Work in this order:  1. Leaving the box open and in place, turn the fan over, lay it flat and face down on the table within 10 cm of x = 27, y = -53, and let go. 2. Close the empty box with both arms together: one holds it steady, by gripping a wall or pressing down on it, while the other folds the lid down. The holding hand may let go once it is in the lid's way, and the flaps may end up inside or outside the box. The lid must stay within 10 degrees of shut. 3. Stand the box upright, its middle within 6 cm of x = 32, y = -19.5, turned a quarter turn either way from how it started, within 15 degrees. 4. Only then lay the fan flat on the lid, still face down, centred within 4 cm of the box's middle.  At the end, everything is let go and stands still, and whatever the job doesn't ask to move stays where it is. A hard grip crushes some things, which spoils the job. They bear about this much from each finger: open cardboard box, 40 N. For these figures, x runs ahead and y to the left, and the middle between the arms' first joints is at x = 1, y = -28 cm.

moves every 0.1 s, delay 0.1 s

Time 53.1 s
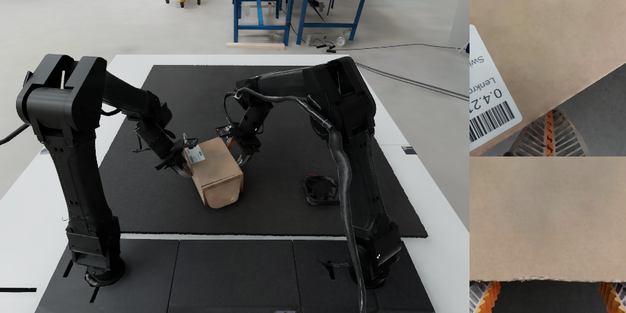C545 R497641389457589486460495591070 L466644373555580478488481403000

R485492473490494505500 L516485512508500491500
R485492474491494505500 L515485512508500491500
R485492474491495506500 L515485512508500491500
R485492474491495506500 L515486512507500491500
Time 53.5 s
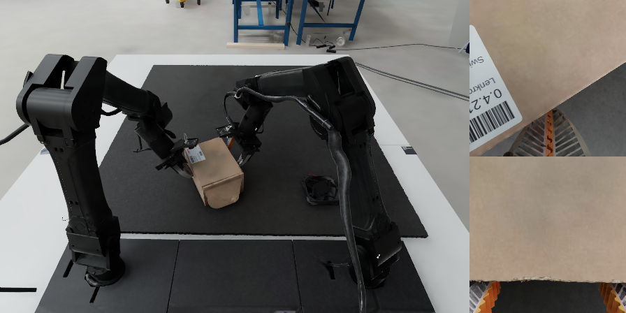C545 R498641389458590486459495591070 L466644372556580477487481403000

R485492474491495506500 L514486512507500492500
R485492474491495506500 L514486512507500492500
R488493476491495505500 L511487510507500492500
R491494478491495505500 L508489508506499493500
R500497482492496503500 L500491502505499495500
R508499487492498501500 L492494498503499497500
R522500488493501499500 L481491496503495499500
R535500490493505495500 L471488493501492500500
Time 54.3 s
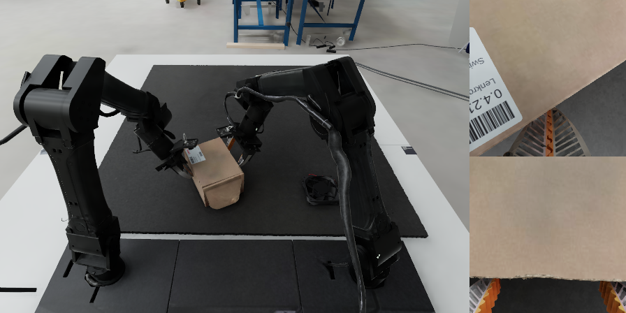C545 R498641388458589484456495590070 L466644372557580479488483402000

R551498484494512491489 L462478493502486502500
R560490480496516488489 L458471495503481503500
R564480476499521486494 L458466496503476504500
R564476478501524484500 L458465496501471505500
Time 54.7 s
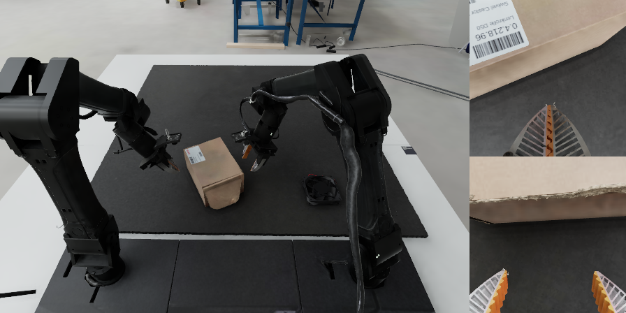C545 R514643383465592484468504595059 L454635373559580496506490401000

R567481477501527483500 L460468497500467506540
R569488475500528482500 L461470497499464506540
R570493473500529482500 L463473497498461505540
R568495473500529482500 L463474499499460504531
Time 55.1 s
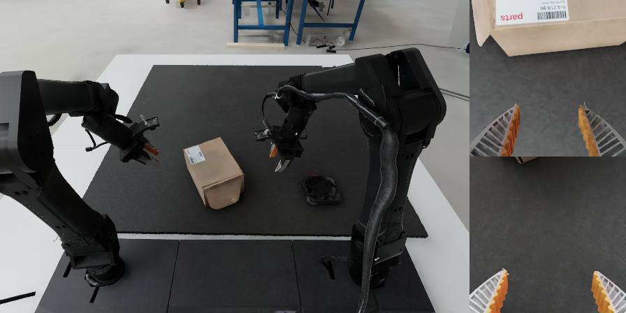C545 R534638377476597494493504600059 L443624375554582520538497408046

R567496472500528482500 L465478501499460502524
R566498471500528482500 L466480503500460502509
R558504471499524484500 L472486503500467501500
R550508473499520486500 L477490504500473501500
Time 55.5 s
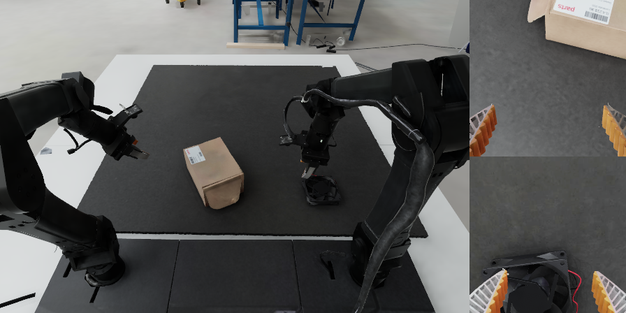C545 R553637369491600500520502598059 L435616375543582538568498427069

R534510480499514490500 L482496503499482501500
R522510486499510493500 L486500502499488502500
R512505491500506496500 L489501501500492502500
R507501492500504497500 L490501501500495503500
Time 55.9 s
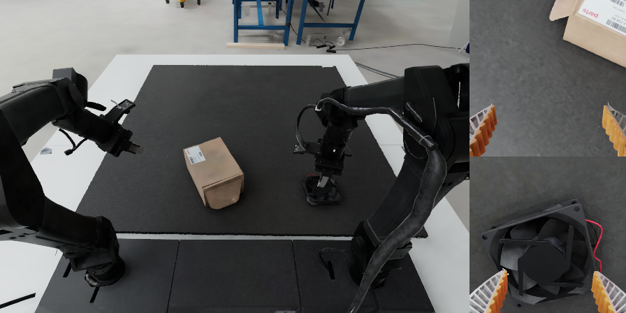C545 R561641366498600500529501596059 L433615375539582541576497435069

R506500492499504498500 L491500501501496503500
R505499491499504498500 L491500501501496503500
R505499490498504499500 L493499501501497503500
R504499490498503499500 L495500501
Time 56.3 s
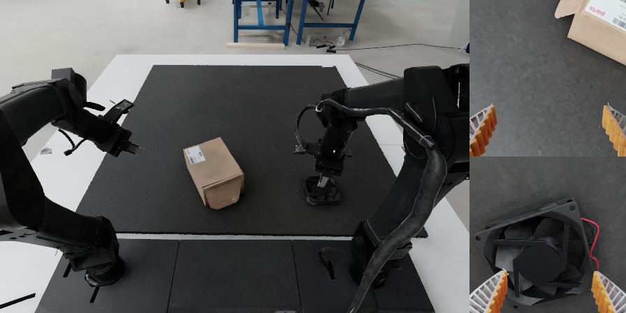C545 R561641366499600501530499595059 L431615375537583542578497437069

R504498491498503499500 L497500501
R502499492
R502500494
R501500495
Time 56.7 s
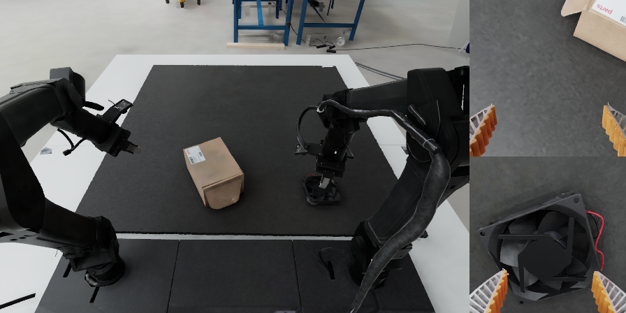C545 R562641365500600500533500595059 L430615375535583543578499438069

R500500498
hold
hold
hold
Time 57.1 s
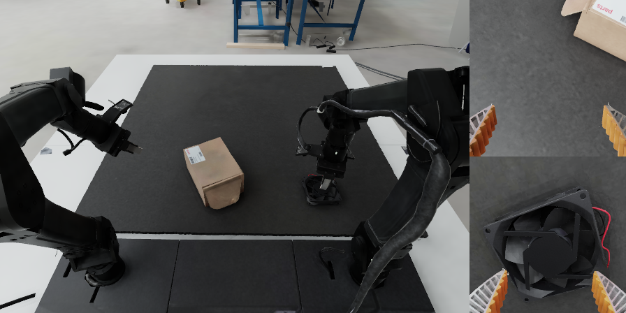C545 R562641364500600499533501594059 L430615375535583543578499438069

hold
R499507502
R499513503
R499513503
R499515503
R499515504
R499516503
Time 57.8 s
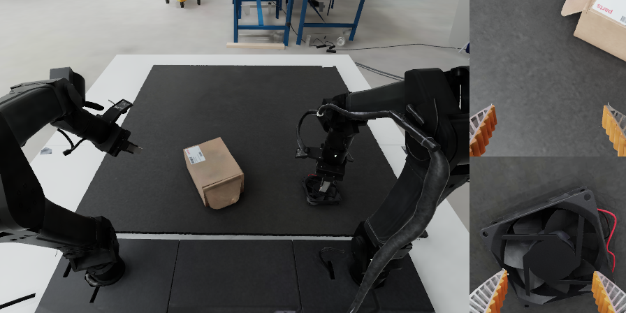C545 R562643364500600499533501594059 L430615375535583543578499438069

R499515504
R499514504
R499513503
R499513502
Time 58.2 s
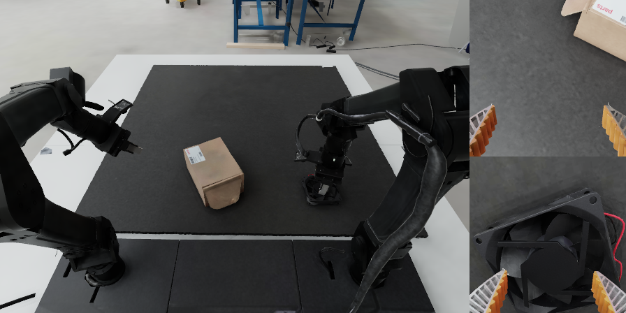C545 R562647363500600499533501594059 L430615375535583543578499438069

R499511502
R499508503
R499506503
R499506502
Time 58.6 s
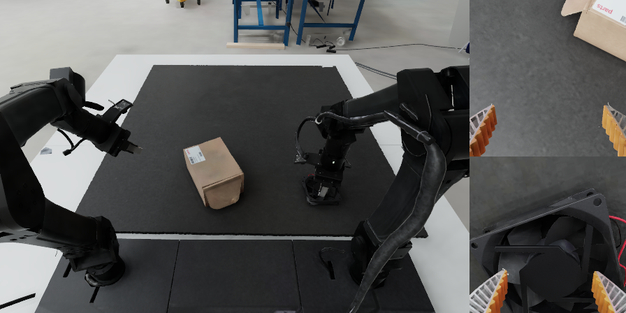C545 R562648363500600500533500594059 L430615375535583543578499438070

R499506502
R500506501
R500505501
R500503501
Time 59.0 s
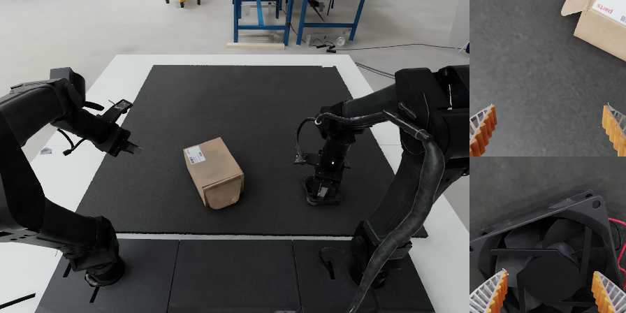C545 R562649364500600499533501594059 L430615375535583543578499438070

hold
hold
hold
hold
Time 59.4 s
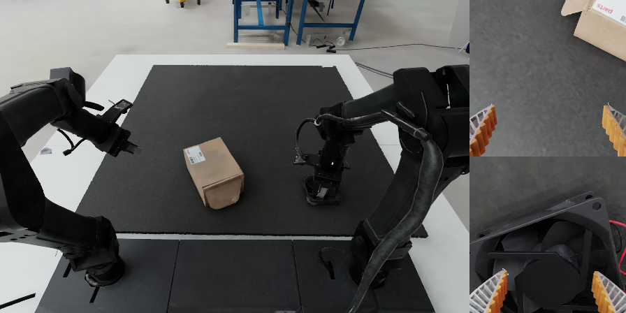C545 R562650364500600500533500594059 L430615375535583543578499438070

R500499500500501500460
R500499500500501500460
R500499500500500500460
R500499500500500500460
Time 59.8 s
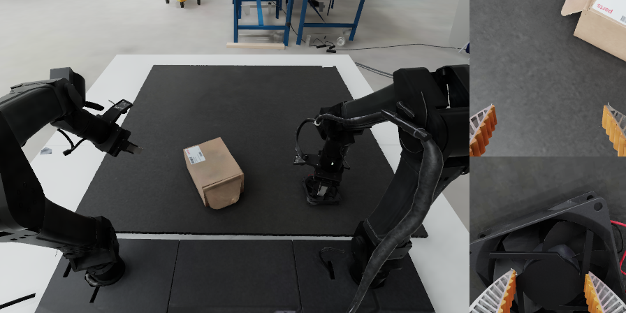C545 R562650364500600499533501594048 L430615375535583543578499438070

R500499500500500500460
R498493501
R496487501
R484475504
R471463508500500500490
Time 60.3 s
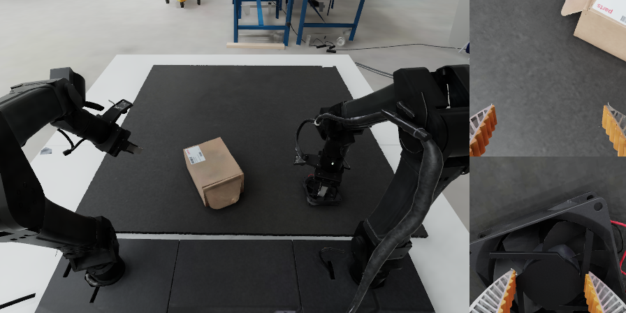C545 R562649363500600498534502594048 L430615375535583543578499438070

R461460511
R460464508499501501490
R462471503497502500490
R473481499496503500490
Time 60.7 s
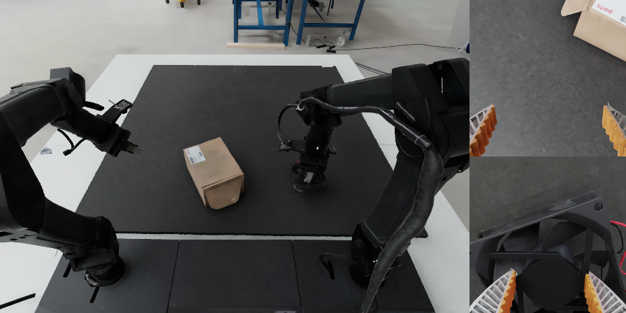C545 R549637369500600501531499595048 L430615375535583543578499438070

R471483499495503500490
R469482500496503500490
R461478504497502501490
R467481502498502501490
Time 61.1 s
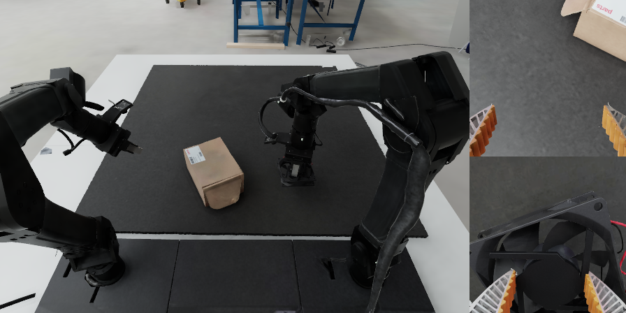C545 R538633371501600498531501595048 L430615375535583543578499438070

R468483501497502501490
R467484501496502500490
R460482503496502501490
R467484501497502501490
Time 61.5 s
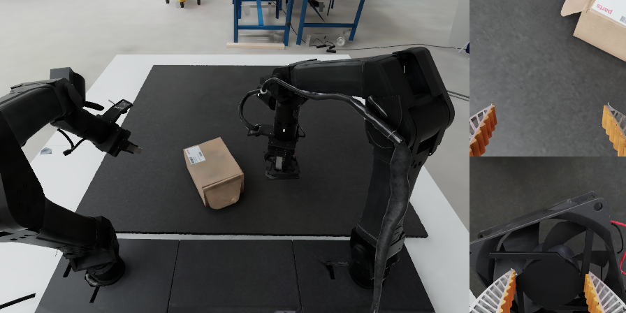C545 R527629373501600498531502595048 L430615375535583543578499438070

R467485500497502501490
R466486500497502501490
R458486502497502501490
R465489500
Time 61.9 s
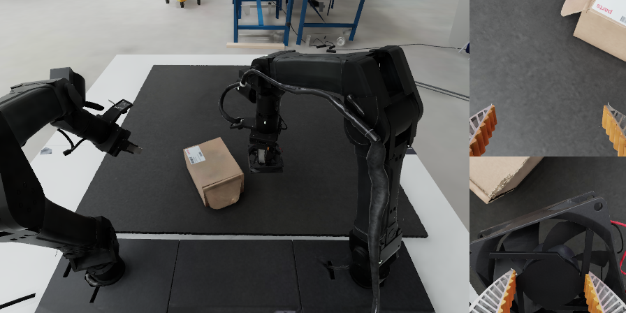C545 R516625376501600497532502595048 L430615375535583543578499438070

R466491499
R465492499498502500490
R458492501
R465494498
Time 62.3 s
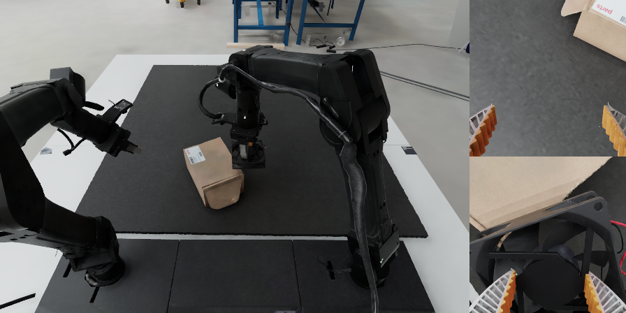C545 R504623378500600497532503595048 L430615375535583543578499438070

R470496497499502500490
R475496497
R474497499500502500490
R475498498
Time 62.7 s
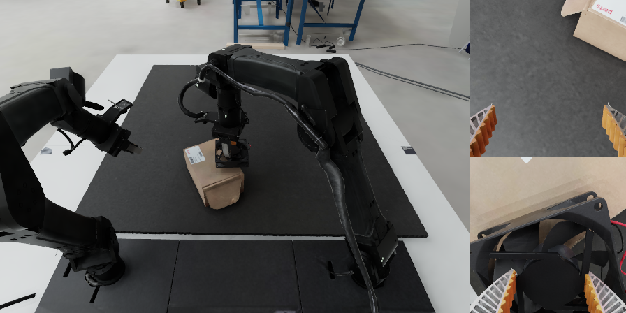C545 R494623379500600498533502594048 L430615375535583543578499438070

R480498496
R486497497500501499490
R489498498
R491498498
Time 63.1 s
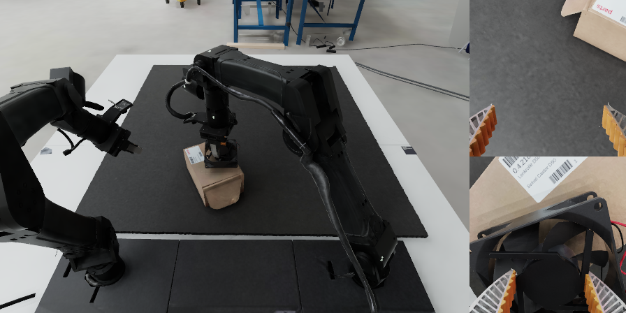C545 R489623379500600498533502594048 L430615375535583543578499438070

R490499498501500500490
R490499498
R489499498
R489498500
